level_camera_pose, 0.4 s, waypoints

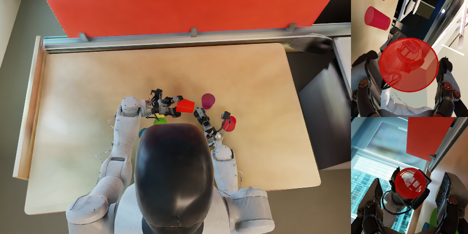R 112 1134 482, -46 -26 85, 8 94 34, 86. L 27 1132 500, 97 18 17, 9 -91 41, 81. Camera 1323, 0 93 36, 100 0 0
R528783370454474585508594534086 L507783375597518517509409541081

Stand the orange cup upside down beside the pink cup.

R518783372454474585508594533087 L507783375597517517508409541070
